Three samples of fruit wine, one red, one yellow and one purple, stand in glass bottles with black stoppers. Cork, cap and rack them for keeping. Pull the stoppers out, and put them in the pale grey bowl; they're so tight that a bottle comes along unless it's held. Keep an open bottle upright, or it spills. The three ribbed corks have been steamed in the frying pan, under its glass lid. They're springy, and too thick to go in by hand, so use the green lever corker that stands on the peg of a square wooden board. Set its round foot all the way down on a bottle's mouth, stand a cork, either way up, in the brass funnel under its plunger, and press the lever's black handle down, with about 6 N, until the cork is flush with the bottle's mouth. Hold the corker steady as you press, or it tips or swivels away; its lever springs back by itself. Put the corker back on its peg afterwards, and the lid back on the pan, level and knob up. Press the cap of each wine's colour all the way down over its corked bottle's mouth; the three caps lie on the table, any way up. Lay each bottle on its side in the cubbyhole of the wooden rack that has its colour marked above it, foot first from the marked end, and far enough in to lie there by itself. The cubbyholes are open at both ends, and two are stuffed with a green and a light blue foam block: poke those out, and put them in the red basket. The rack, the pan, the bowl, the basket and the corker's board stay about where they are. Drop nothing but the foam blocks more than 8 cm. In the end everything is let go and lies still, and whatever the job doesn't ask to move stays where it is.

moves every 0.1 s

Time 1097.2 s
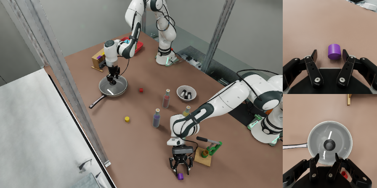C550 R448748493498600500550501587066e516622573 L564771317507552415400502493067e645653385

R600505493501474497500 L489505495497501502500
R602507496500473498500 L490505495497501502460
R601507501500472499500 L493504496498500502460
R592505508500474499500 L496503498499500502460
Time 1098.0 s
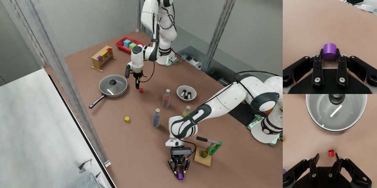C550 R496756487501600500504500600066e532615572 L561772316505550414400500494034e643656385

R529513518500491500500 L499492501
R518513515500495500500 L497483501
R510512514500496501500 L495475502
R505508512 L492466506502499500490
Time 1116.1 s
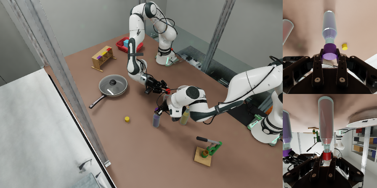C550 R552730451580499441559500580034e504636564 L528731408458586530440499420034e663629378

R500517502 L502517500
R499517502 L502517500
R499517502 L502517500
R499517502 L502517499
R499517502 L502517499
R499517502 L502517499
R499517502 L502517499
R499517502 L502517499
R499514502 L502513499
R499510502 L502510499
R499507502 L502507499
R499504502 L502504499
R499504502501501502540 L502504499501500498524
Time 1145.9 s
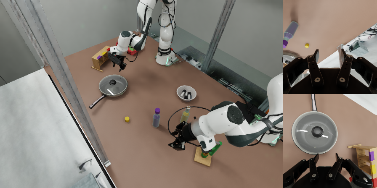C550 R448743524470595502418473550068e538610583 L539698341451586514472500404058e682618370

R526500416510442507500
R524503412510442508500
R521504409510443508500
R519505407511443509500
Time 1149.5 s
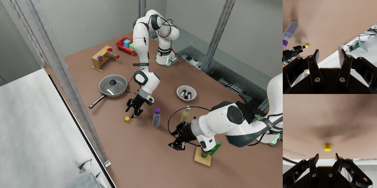C550 R478762419444571456562500422068e511648542 L539698341451586514472499404058e682618370

R500499502
R499499502
R499499502
R499499502
R500499502
R500500502
R501500502
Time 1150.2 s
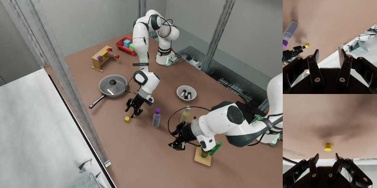C550 R478762419445571456562500422068e511648542 L539698341451586514472499404058e682618370

R501500502
R502500502
R502500502
R501500502
R501500502
R501501502
R500503501
R499505500
R497511498
R495517495
R493522493
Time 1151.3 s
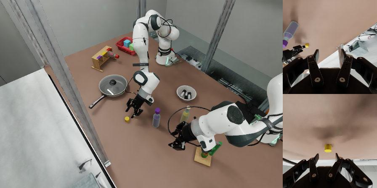C550 R478764420445572457562500421068e511649542 L539698341451586514472499404058e682618370

R490525490
R488524487
R488522485
R490517484498498502500
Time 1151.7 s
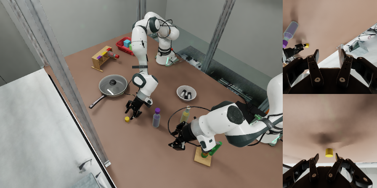C550 R476770420446573459561500420068e509653540 L539698341451586514472499404058e682618370

R492513484498498503500
R494508485497498503500
R495504485497497504500
R496502486497497504500
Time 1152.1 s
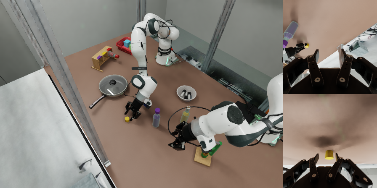C550 R475772419446574459560500420068e508656539 L539698341451586514472499404058e682618370

R497501487497498504500
R497501488497498503500
R497502488497498503500
R498502489498498502460
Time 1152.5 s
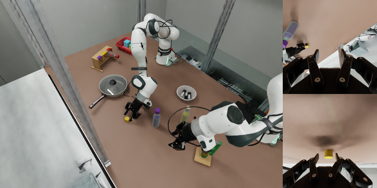C550 R474772418445572458562501421068e509656539 L539698341451586514472499404058e682618370

R499503492498499501460
R500502495498500500460
R500500498499500500460
R500499500499500499464
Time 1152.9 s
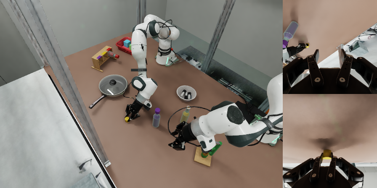C550 R474773416444571456562500422034e509658537 L539698341451586514472499404058e682618370

R500499501500500499467
R500499502500500500467
R500499502500500500467
R500499502
R500499502
R500499502
R500499502
R500496502
R500492502
R500482502
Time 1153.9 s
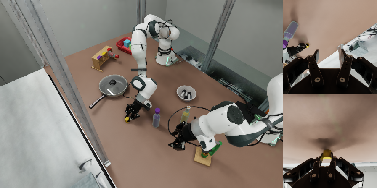C550 R474773415445571456562500422034e509657538 L539698341451586514472499404058e682618370

R500472502
R502460503
R504452505
R512445509503501499490
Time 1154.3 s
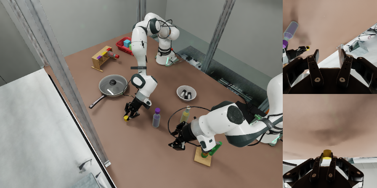C550 R474763413444569454562498422034e510653539 L539698341451586514472499404058e682618370

R519441512504500499490
R532435513504500499490
R541432515505501499490
R553430516505501500490
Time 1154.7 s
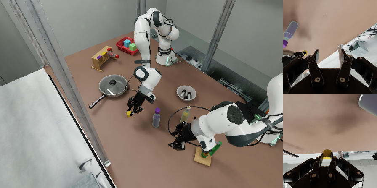C550 R482744411446569452563496422034e515642544 L539698341451586514472499404058e682618370

R560430517506502501490
R568435518506502501490
R572439519506502501490
R575446518506502501490
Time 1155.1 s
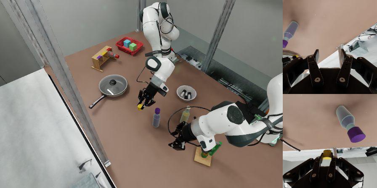C550 R502723410446570452563495422034e525631549 L539698341451586514472499404058e682618370

R577450517506502502490
R580456516506502502490e546473513
R582459514505502502490e544478510
R584464513505501501490
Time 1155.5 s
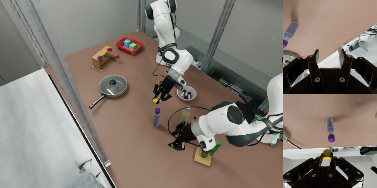C550 R527710411446569453563496422034e536624551 L539698341451586514472499404058e682618370

R585467513505502501490
R586474510505502500490
R586480508504503500490
R584493506504503499490
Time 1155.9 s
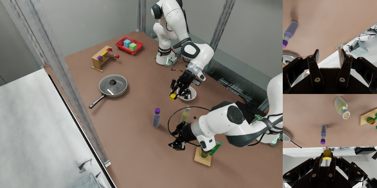C550 R553700412444568452563498423034e546622550 L539698341451586514472499404058e682618370

R582505504504503498490
R571522502505503496490
R561534500506503496490
R542541499506503497490
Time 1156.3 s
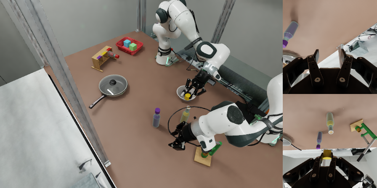C550 R575703414444569453563498422034e552626545 L539698341451586514472499404058e682618370

R528543497505502498490
R515539496504502499490
R507534497503502500490
R503528499503502501490
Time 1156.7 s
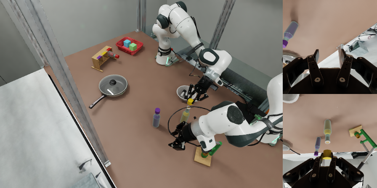C550 R580714413445571455562498421034e553631539 L539698341451586514472499404058e682618370

R502524500
R503521500
R503519500
R503515501
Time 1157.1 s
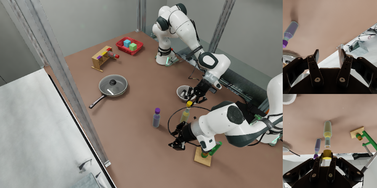C550 R580720413445571456561498421034e553633536 L539698341451586514472499404058e682618370

R503512501
R503508501
R503505500
R503504500
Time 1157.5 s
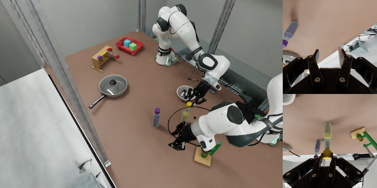C550 R580722413445571456561499421034e553634536 L539698341451586514472499404058e682618370

R504503500
R504503501
R504503501
R503503501
R501503501
hold
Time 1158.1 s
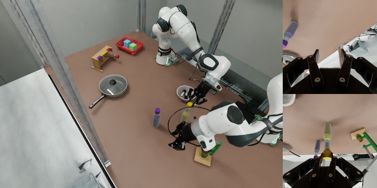C550 R581723413444571456561499421034e554635535 L539698341451586514472499404058e682618370

hold
hold
hold
hold
hold
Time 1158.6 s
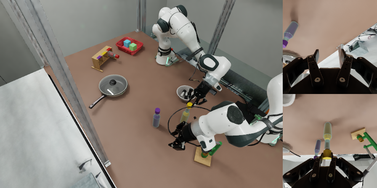C550 R581723413444571457561500420034e554635535 L539698341451586514472499404058e682618370

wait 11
R500500501
R500502502
R500503502
R500504502
R500504502
R500504502
R500504502
R500504502
R500504502
R500504502
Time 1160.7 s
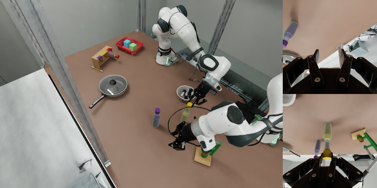C550 R581723413444571457561501421034e554635535 L539698341451586514472500404058e682618370

R500504501
R500503501
hold
hold
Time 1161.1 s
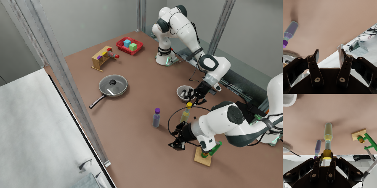C550 R581724413444571457561501421034e554635535 L539698341451586514472500404058e682618370

hold
hold
hold
hold
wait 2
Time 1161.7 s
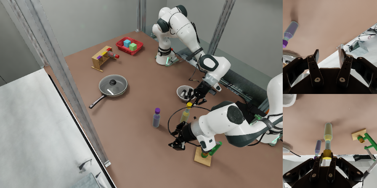C550 R581724414444571458561501420034e554635535 L539698341451586514472500404058e682618370

R500502499
R500502499
R501504499
R501505499
R501506499
R501507498
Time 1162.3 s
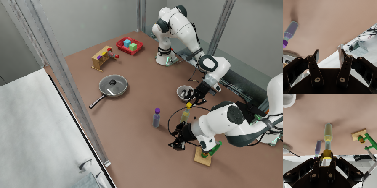C550 R581725414444571458560500420034e554636534 L539698341451586514472500404058e682618370

R501508499
R501508499
R501507499
R501504498
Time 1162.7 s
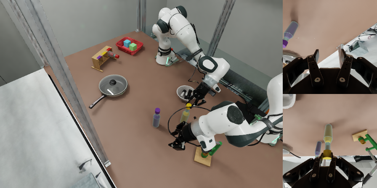C550 R581727414444572458560501420034e554636534 L539698341451586514472500404058e682618370

R501501498
R501499497
R501498497
R501498498
R500498498
R500498498
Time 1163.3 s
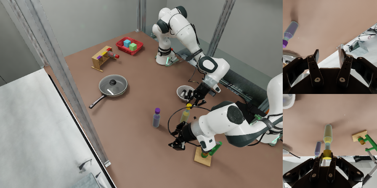C550 R581727414444571458561500420034e554636534 L539698341451586514472500404058e682618370

R499499498
hold
hold
hold
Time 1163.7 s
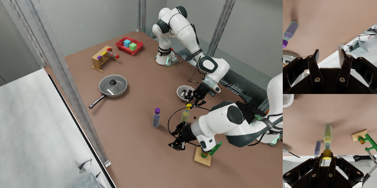C550 R581727413444571457561500421034e554636534 L539698341451586514472500404058e682618370

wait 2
R501501500
R501503500
R500507500
R500511500
R500515500
R500517500
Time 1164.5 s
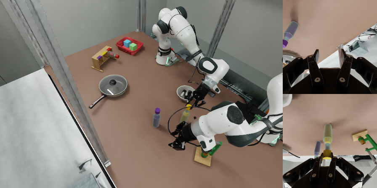C550 R581729413443570457561500421034e554637533 L539698341451586514472500404058e682618370

R501519501
R501519501
R501516500
R501516501
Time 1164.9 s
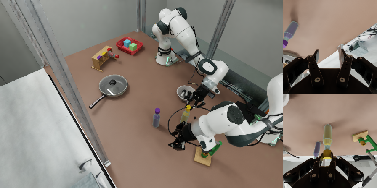C550 R581731413443570456561500421034e554638532 L539698341451586514472500404058e682618370

R501516502
R501516502
R500516502
R500516502
R500516502
R501516502
R501516502
R501516502
R500513502
R500510502
R500506502
R500503502
R500503502501500498540
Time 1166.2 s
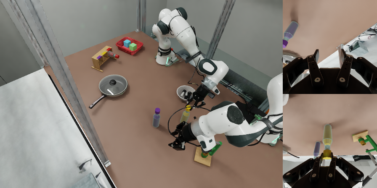C550 R581731413443569456561500421034e554638532 L539698341451586514472500404058e682618370

R500503502502500498540
R500503502502500498540
R500503502502501498540
R499503502502501498533
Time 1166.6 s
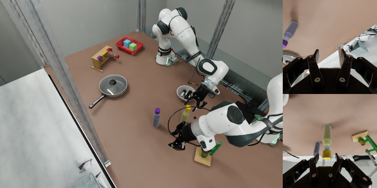C550 R581731413443569456562500421073e554638532 L539698341451586514472500404058e682618370

R499503502502501498521
R499502502501501498509
R499502502
R499501502
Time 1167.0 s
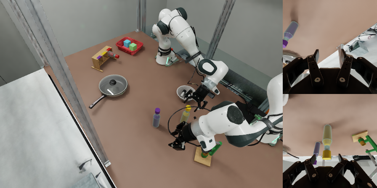C550 R581732413444570456561500421088e554638532 L539698341451586514472500404058e682618370

R500501503
R501501503
R502500502
R502499502
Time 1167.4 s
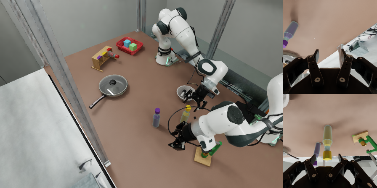C550 R581732413444571457561499421088e554638532 L539698341451586514472500404058e682618370

hold
R500502501499500502500
R500506501498500505500
R501513502494499510500
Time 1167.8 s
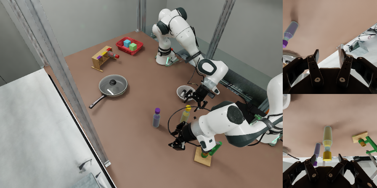C550 R582733414444571457561499421088e554638532 L539698341451586514472500404058e682618370

R501519502489499515500
R502524501485499520500
R504526500483499523500
R505525498483499523500
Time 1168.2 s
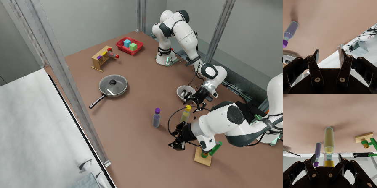C550 R582742416435557450561500421088e559642529 L539698341451586514472500404058e682618370

R506522496483498522500
R505514494485498519500
R503507492487498515500
R502498489490498511500
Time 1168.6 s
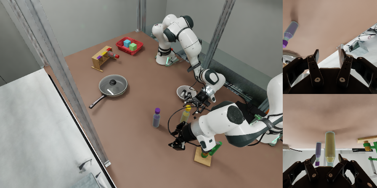C550 R583750419428542445561501421088e566649526 L539698341451586514472500404058e682618370

R501491487493499507500
R501487486494499506500
R501486486494498505500
R501488488495498505500
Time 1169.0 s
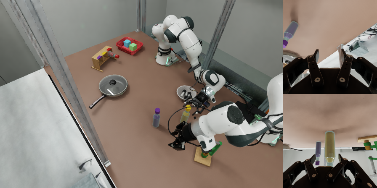C550 R583749418427539444561501421088e567650525 L539698341451586514472500404058e682618370

R502490489495498505500
R502492491496499504500
R503495494497499503500
R502499496
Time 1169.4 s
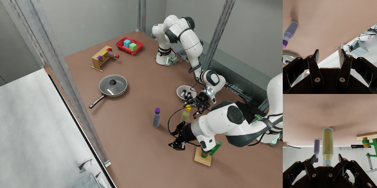C550 R584747415426534442562500422088e568650525 L539698341451586514472500404058e682618370

R501501498
R499502499
R498501500
hold
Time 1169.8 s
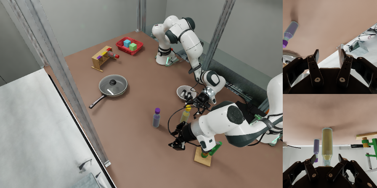C550 R584747415426534442562500422088e569651525 L539698341451586514472500404058e682618370

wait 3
R496502498
R492503495
R487506491
R484508488
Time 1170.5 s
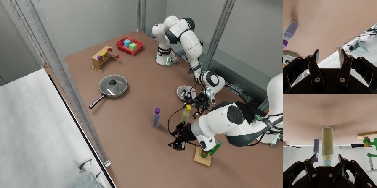C550 R581747414425533442562500421088e569651524 L539698341451586514472500404058e682618370

R488509489
R494508492
R500507495
R503505496
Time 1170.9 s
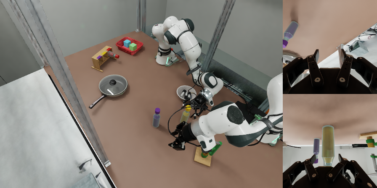C550 R578748413425532442561500421088e567653524 L539698341451586514472500404058e682618370

R503504497
R503503497
R502503497501499498460
R501502498501499499460
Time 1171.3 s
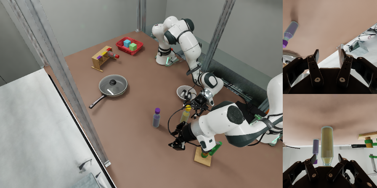C550 R580749412426534442562500421079e567653524 L539698341451586514472500404058e682618370

R500502499501500499460
R499501500501500500460
R499501500501500500460
R499501500501500500460
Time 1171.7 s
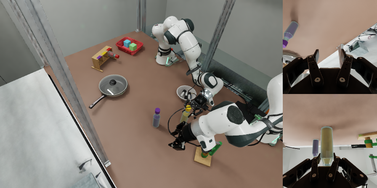C550 R579749412426534442562499422051e567653524 L539698341451586514472500404058e682618370

R499501500501500500460
R499501500501500500460
hold
hold
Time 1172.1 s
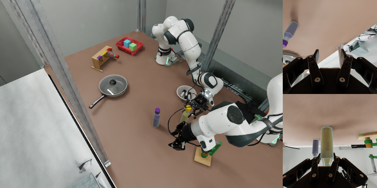C550 R579749412426534442562500422051e567653524 L539698341451586514472500404058e682618370

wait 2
R500497501
R500493501
R500482501
R500471501
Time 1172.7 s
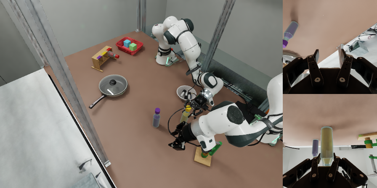C550 R579749411427535442562500422051e566652524 L539698341451586514472500404058e682618370

R500460502
R500450502
R501450504
R501455507
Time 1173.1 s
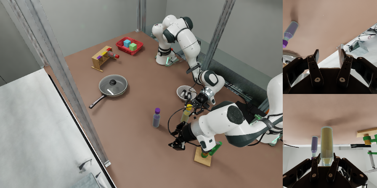C550 R579742409427535441563500422051e565650525 L539698341451586514472500404058e682618370

R501466509
R500475511
R499481512
R499483512
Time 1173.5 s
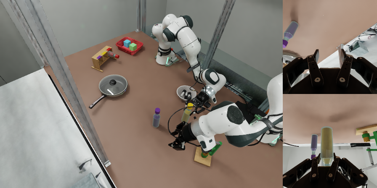C550 R580738409427535441563500422051e565648526 L539698341451586514472500404058e682618370

R499483512
R499483512
R500482510
R500483507
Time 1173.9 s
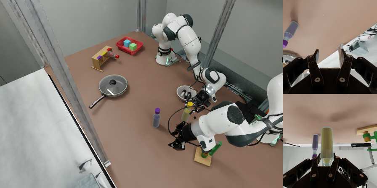C550 R579737411427536442562501422051e565646527 L539698341451586514472500404058e682618370

R500486504
R499492502
hold
R499503499
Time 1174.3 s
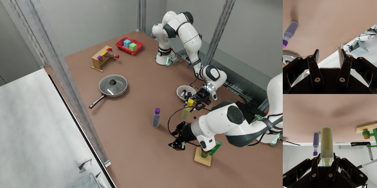C550 R579733412427535442562500422051e565643529 L539698341451586514472500404058e682618370

R499504498
R500504498
R501503497
R503503497
